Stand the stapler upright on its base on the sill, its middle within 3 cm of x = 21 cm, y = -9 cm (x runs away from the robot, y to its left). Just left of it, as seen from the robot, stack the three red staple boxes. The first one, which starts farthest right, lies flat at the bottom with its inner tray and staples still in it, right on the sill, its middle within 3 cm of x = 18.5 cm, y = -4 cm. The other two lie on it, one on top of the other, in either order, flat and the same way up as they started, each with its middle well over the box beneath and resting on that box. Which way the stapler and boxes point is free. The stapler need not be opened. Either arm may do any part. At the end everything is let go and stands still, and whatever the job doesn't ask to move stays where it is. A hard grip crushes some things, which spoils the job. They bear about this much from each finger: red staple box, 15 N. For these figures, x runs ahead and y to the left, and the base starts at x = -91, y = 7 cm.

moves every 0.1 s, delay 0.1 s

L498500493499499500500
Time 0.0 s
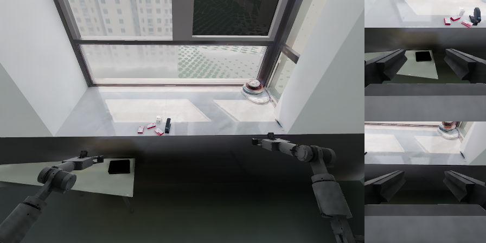C543 R608682415501565576600497502075e613638274 L377701398501569572600498500074e373640258 E500543

R501498501 L496497489499498499500
R501498501 L492498473496496498500
L489497460492494498500
L486499447487490496500e492498479
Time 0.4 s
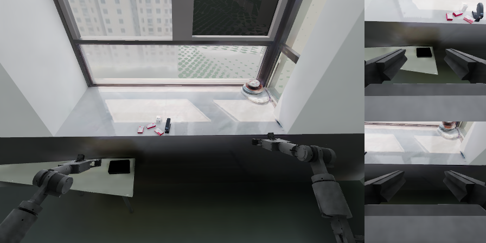C543 R608682415500565576600497502075e613638274 L375701388500573568600497504074e373640253 E500543

L484499439484487495500e490497482
L483499435482487495500
L483498436480485494500
L483498436480484494500
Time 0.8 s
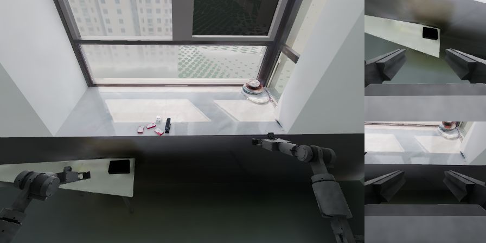C543 R608682415500565576600497502075e613638274 L368702361495588546597493524074e371639247 E500543

L484497437480484494500e491499505
L485501439481486494500e488498503
L484503443483487495500
L487509451486489496500
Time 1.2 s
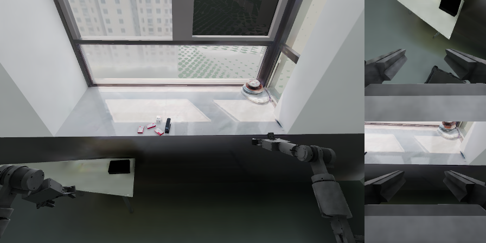C543 R608682415500565576600497502075e613638274 L362702337495598520590495544074e368639248 E500543

L489513460490492497500
L492521471493493497500
L494526479494494498500
L496522490497497499500e494498495
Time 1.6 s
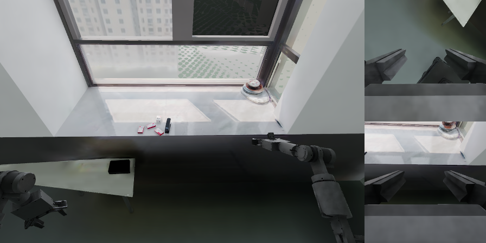C543 R608682415501565576600497502075e613638274 L358710317500600501582500557074e368639244 E500543

L498516499e493498496
L497508502
L499501503
L499499503
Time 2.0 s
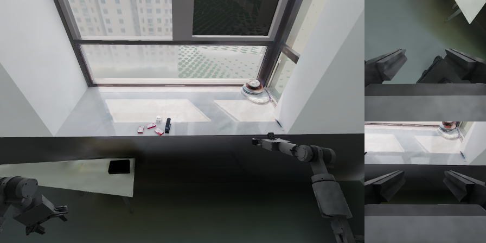C543 R608682415501565576600497502075e613638274 L357716315501600499581500558074e366638242 E500543

L499499503
L499499503
L499499503
L500499503
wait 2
B505501495
B510503490
B514504486
B518505483
B519505481
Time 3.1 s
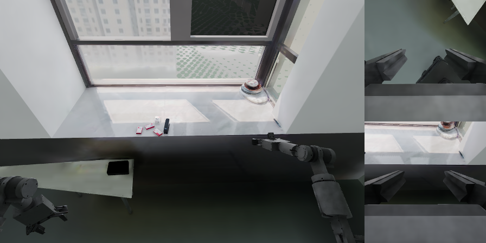C542 R613681412501565576600497501075e617637271 L361715314501600499582500558074e370638241 E500543

B519506481
B519506481
B519506481
B519506481
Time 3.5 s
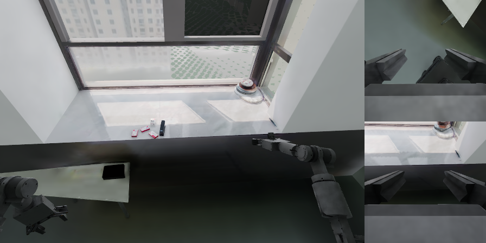C542 R613681417501565576600497501075e616637276 L360715320501600499582500558074e369637246 E500543

B520506480
B520506480
B520506480
B519506480
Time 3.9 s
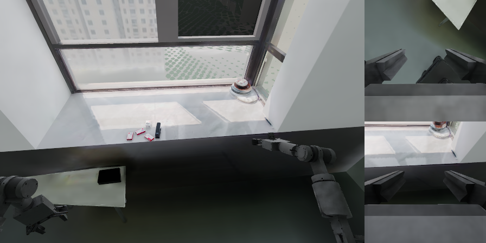C543 R611683415501565576600497501075e614639274 L359717317501600499582500558074e367639244 E500543

B519506480
B519506481
B519506481
B519506481
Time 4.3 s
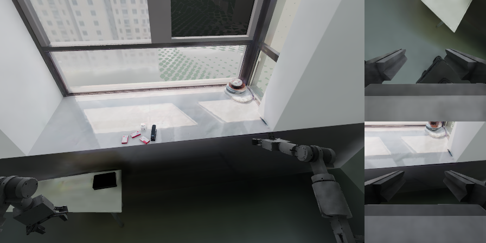C543 R613686412502565576600497500075e616642271 L360720316501600499582500557074e369642242 E500543

B519506480
B519506480
B520506480
B520506480
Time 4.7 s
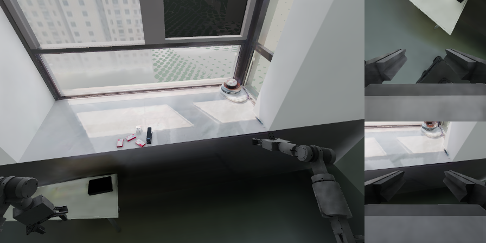C542 R614685414501565576600497501075e617641273 L362719316501600499582500558074e370641243 E500543

B520506481
B519506481
B519506481
B519506481
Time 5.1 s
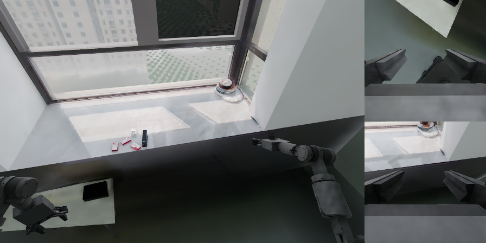C542 R615684417500565576600497502075e621640276 L364718316501600499581500559074e374640243 E500543

B519506480
B519506480
B519506480
B519506480
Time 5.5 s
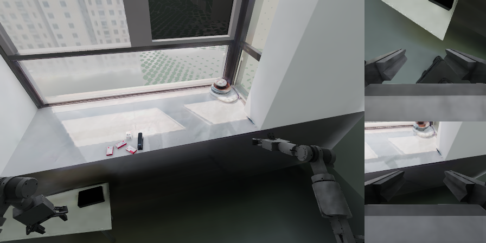C543 R611686414501565576600497501075e615642274 L360720316501600499581500558074e369642243 E500543

B519506481
B519506481
B519506481
B519506480
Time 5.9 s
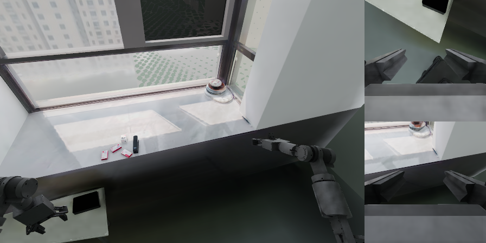C542 R613684417500565576600497503075e619640276 L363718315501600499581500559074e373640242 E500543

B519506480
B519506480
B519506480
B520506480
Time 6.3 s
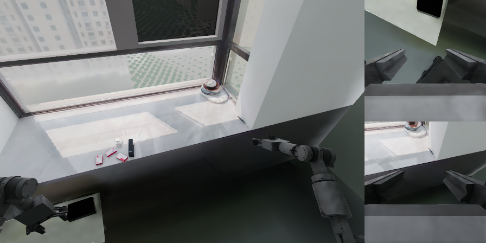C544 R616689410501565576600497501075e621645269 L365723311501600499581500558074e374645238 E500543

B520506481
B520506481
B519505481
B519505480
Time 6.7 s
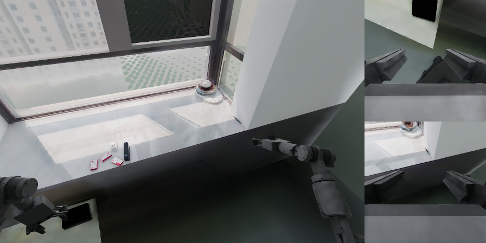C543 R614687415501565576600497501075e618643274 L362721316501600499581500558074e371643243 E500543

B519505480
B519505480
B520504480
B520504481
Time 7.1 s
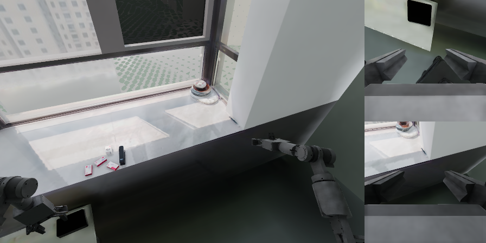C542 R615685413502565576600497501075e618641273 L362719317501600499582500557074e370641244 E500543

B520504481
B520504481
B520504481
B520504480
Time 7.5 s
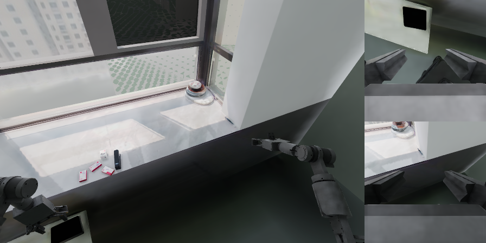C543 R616684413501565576600497501075e619640272 L363717315501600499582500558074e372640242 E500543

B520505480
B520505480
B519505480
B519504481
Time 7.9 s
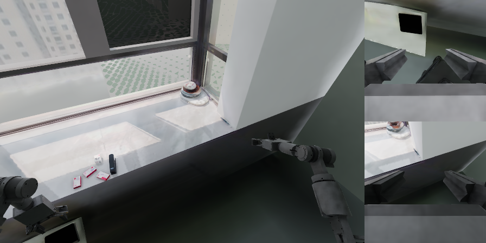C543 R613688410503565576600497499075e614644269 L359721318501600499583500556074e366644244 E500543

B519504481
B520504480
B520504480
B520505480
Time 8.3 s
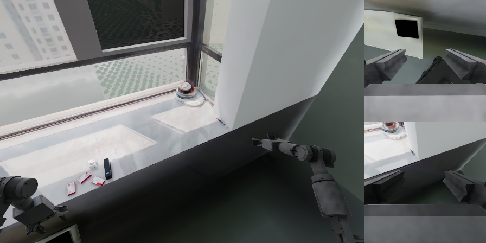C543 R613686413500565576600497502075e618642272 L362719313501600499581500559074e371642240 E500543

B520505480
B520505481
B520504481
B520504481
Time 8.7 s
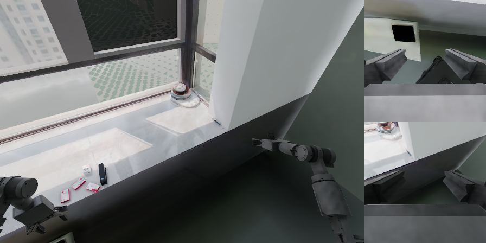C542 R612683415501565576600497502075e616639274 L361717316501600499581500558074e370639243 E500543

B520504480
B520504480
B520505480
B519505480
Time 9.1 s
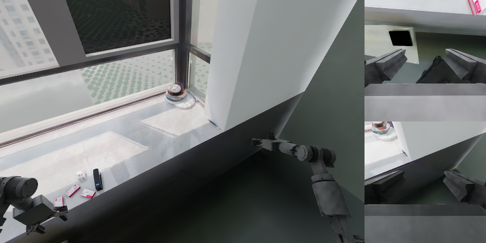C543 R613684415501565576600497502075e617640275 L361718316501600499581500558074e370640243 E500543

B519505480
B519505481
B520504481
B520504481
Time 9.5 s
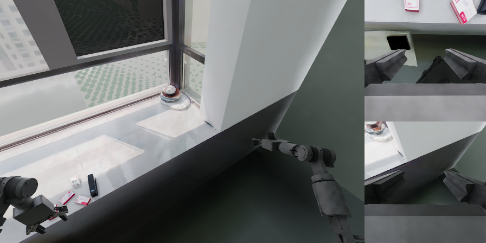C543 R614685414501565576600497501075e617641273 L361719316501600499582500558074e370641243 E500543

B520504480
B520505480
B520505480
B520505480
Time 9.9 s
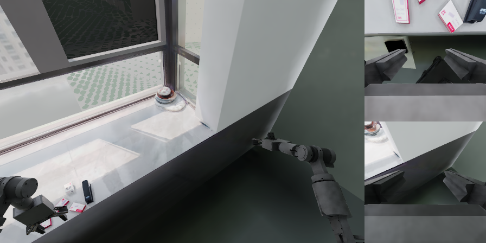C543 R615684415501565576600497502075e619640275 L363718316501600499581500558074e373641243 E500543

B520505481
B520505481
B520505481
B520505480
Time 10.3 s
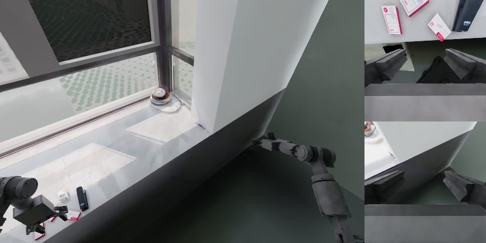C542 R614685416501565576600497501075e618641276 L362718318501600499581500558074e371641245 E500543

B520504480
B520504480
B519504480
B519505480
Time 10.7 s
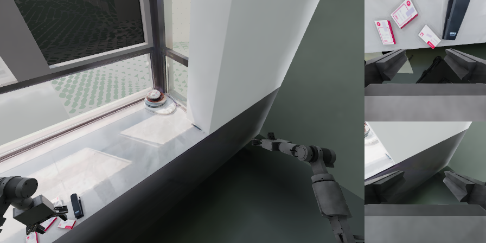C543 R612688415501565576600497501075e617645274 L361722316501600499581500558074e370645243 E500543

B519505481
B520505481
B520505481
B520505481
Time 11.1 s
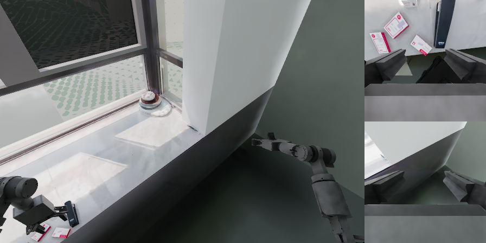C544 R613691412499565576600497503075e620647271 L363724308501600499580500560074e374647235 E500543

B520505480
B515503485
B510502490
B506501494
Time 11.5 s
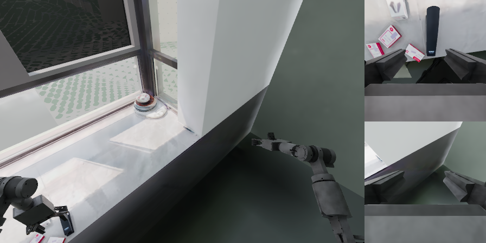C542 R612682414501565576600497501075e616638274 L360716316501600499582500558074e369639243 E500543

hold
hold
hold
hold
